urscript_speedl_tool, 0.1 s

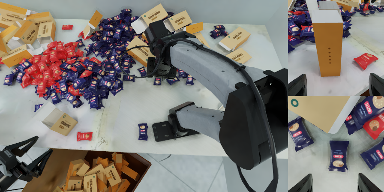R 54 519 350, -5 95 32, 100 7 -6, 51. L -344 528 74, 55 21 81, 83 -2 -56, 72. Camera 599, -1 90 44, 100 1 0

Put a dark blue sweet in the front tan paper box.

speedl(in_tool([-0.002, 0.016, 0.022, -0.01, -0.05, 0.06]), a=5) # right
rq_move(124) # right
speedl(in_tool([-0.003, -0.003, 0.014, 0.03, -0.02, 0.02]), a=5) # left
rq_move(69) # left
